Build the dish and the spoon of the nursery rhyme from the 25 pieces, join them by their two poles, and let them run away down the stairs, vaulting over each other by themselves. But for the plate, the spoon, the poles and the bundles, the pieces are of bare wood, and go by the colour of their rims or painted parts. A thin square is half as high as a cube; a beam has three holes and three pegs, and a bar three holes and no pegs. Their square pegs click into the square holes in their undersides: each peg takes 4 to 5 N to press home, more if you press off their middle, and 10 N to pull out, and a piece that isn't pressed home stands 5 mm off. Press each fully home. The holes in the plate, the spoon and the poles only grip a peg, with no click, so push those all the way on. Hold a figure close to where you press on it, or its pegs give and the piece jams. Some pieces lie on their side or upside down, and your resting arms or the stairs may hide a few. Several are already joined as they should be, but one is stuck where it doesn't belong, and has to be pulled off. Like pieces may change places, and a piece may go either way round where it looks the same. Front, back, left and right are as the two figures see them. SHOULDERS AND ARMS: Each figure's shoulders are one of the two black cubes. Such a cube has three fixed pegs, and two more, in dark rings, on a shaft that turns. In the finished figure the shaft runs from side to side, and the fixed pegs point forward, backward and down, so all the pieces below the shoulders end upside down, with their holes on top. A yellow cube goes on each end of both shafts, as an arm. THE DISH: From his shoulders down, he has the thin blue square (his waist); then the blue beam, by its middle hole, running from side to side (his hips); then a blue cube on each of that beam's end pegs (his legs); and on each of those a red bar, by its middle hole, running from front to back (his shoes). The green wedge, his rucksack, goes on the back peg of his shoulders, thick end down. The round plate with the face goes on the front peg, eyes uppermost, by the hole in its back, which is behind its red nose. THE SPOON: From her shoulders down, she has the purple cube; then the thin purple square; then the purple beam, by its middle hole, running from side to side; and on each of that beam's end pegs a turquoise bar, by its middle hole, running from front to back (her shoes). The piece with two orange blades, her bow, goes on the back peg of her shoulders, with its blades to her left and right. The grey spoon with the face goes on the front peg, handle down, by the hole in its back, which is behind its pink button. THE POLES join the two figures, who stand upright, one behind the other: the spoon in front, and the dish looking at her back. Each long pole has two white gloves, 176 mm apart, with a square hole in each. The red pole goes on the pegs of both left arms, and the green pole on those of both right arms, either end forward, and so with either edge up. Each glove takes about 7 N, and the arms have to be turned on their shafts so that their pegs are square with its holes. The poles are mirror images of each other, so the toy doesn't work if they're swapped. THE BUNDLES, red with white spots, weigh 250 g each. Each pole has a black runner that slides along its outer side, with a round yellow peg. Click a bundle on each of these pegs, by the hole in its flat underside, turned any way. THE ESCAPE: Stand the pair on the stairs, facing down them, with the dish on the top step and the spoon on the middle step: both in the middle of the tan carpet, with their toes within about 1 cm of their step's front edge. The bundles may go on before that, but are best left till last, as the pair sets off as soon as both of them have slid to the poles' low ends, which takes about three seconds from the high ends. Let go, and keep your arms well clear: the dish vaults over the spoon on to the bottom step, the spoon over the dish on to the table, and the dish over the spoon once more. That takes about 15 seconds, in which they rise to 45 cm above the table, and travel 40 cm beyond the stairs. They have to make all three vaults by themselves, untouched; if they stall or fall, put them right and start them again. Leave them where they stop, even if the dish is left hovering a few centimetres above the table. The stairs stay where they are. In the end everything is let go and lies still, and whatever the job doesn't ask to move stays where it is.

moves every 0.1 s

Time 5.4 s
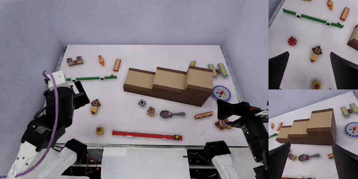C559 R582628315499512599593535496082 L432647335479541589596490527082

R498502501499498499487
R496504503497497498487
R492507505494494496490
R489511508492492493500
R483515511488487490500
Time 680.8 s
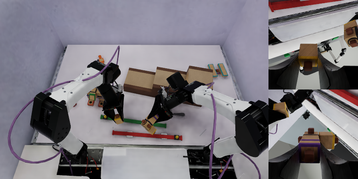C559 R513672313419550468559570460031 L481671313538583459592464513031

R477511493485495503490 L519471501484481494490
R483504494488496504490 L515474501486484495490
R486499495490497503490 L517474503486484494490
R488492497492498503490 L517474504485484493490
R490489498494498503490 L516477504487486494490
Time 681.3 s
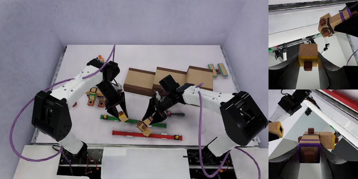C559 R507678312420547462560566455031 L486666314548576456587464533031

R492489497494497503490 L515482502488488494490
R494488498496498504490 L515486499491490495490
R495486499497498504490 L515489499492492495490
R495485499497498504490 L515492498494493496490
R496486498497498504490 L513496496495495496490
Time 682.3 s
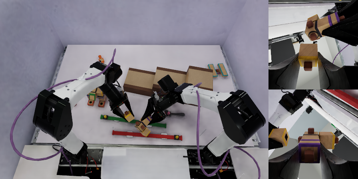C559 R506676312420544460559566454031 L492666314555570455581466547031

R497491498497499502490 L503492496499499497490
R499496498 L503491496499499497490
R501499497 L503491496499499497490
R501500498 L503491496499499497490
R501501498 L503491495499500496490
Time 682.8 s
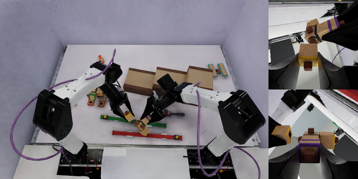C559 R505674312419542459558567453031 L493667314556570455581466548031

R501501498 L503491495499500496490
R502501498 L503491495499500497490
R502501498 L502491495499500497490
R502501498 L502491495499500497490
R501501498 L502491495499500497490
R501501498 L502491495499500497490
R501501498 L502491495499500497490
R501501498 L502492496499500497490
R501501498 L501493496
R502501498 L500494497
R502501498 L500495497
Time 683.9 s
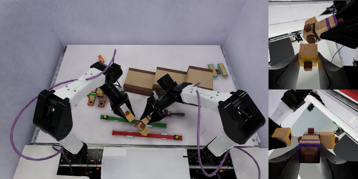C559 R505674312419542459558566453031 L493666313557568454580465548031

R501501499 L499495497
L499495497
L499495497
L499495497
L499495497
L499495497
L499496497
L499497498
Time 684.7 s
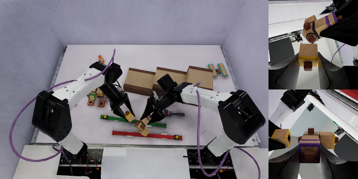C559 R505674312419542459558566453031 L493664313558568455580464548031

hold
hold
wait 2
L500501500498498501490
L501501500497497501490
L501502500495495503490
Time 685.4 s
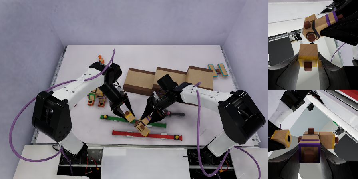C559 R505674312419542459559566452031 L493664313558568454580465549031

L501502500493493504490
L502503500491490506490
L502504500489488507490
L503504500488486508490
L503504501488485509490
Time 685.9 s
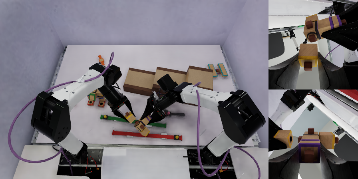C559 R505675312419542459559566452031 L494665311557567453576478561031

L504504503488485509490
L505504503488485508490
L505505504489486507490
L504505503490488506490
L504504504493491505490
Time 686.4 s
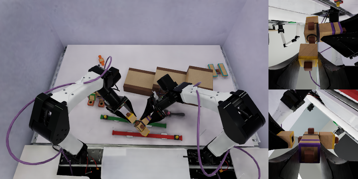C559 R505675312419542459559566452031 L494665311558566452567495574031

L503503504495493504490
L503504502497495502490
L504506501499497501490
L505506500
L505506500
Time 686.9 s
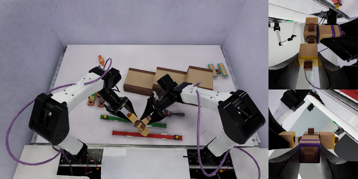C559 R505675312419542459559566452031 L495666311558566452564500577031

L505506501
L504505501
L503505501
L503504502
L502504502
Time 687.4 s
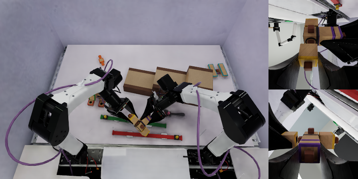C559 R505675312419542459559566452031 L496667310558566452564500577031

L502503502
L502503502
L501503502
L501503502
L501503502
L501503502
L501503502
L501503502
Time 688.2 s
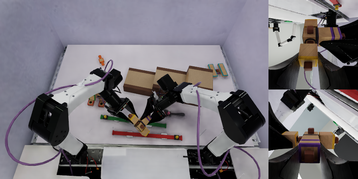C559 R505675312419542459559566452031 L496667311558566453563500577031

L501502501
hold
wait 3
R498499501
R495498502
R494497502
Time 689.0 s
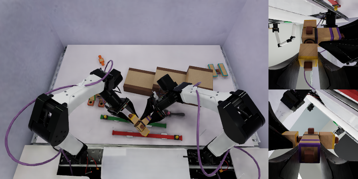C559 R505675312419542458559565452031 L497668311559566453563499578031

R495496502
R496495503
R496494504
R496494504
R496495503
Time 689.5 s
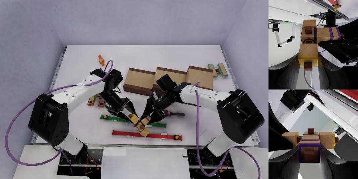C559 R505675312420542458559565452031 L497668311559566453563499578031

R497495503
R497496503
R497496503
R497496503
R497496503
R497495503
R497496503
R498497501
hold
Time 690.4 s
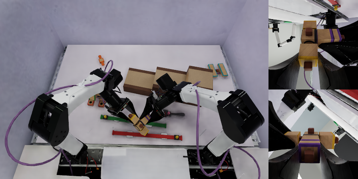C559 R504674313419542458559566452031 L497668311559566453563499578031

hold
R500500500 L501502500
L503504499
R498494502501500503490 L503508496500500501490
R496487505501500506490 L502511493500499502490
R494482508502500508490 L500514492500499503490
R492476510503500510490 L499516491500500505490
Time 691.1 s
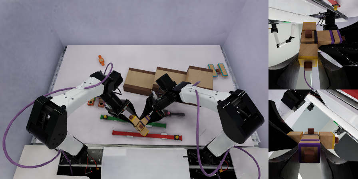C559 R504674312420542458559565453031 L497669309560565454562498579031

R492474510503500511490 L498516492500501506490
R491473511503500512490 L497516494500501506490
R491473512503500512490 L497516494500501506490
R491473511503500512490 L497515494500502506490
R493479510503500509490 L498512497499503506490
